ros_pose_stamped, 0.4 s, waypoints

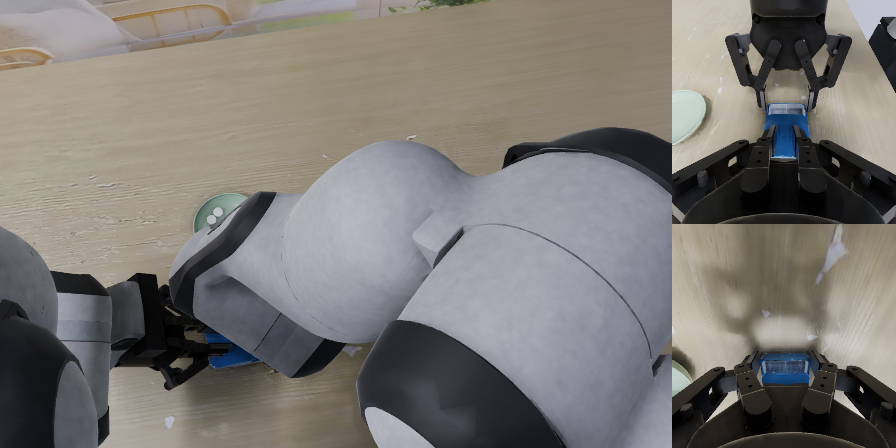R 331 7 17, 0 34 -94, -100 1 0, 59. L 333 76 40, 2 -71 -70, -100 -2 -1, 20. Camera 48 -25 983, 40 -8 -91, -21 -98 0
right_pose: {position: {x: 0.3312, y: 0.0070, z: 0.0173}, orientation: {x: -0.695, y: 0.698, z: 0.121, w: 0.124}}
right_gripper: {position: 0.0590}
left_pose: {position: {x: 0.3334, y: 0.0760, z: 0.0402}, orientation: {x: 0.657, y: -0.648, z: 0.278, w: 0.268}}
left_gripper: {position: 0.0195}

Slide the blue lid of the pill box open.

right_pose: {position: {x: 0.3309, y: 0.0072, z: 0.0173}, orientation: {x: -0.695, y: 0.698, z: 0.122, w: 0.123}}
right_gripper: {position: 0.0188}
left_pose: {position: {x: 0.3315, y: 0.1027, z: 0.0333}, orientation: {x: 0.657, y: -0.654, z: 0.263, w: 0.266}}
left_gripper: {position: 0.0201}
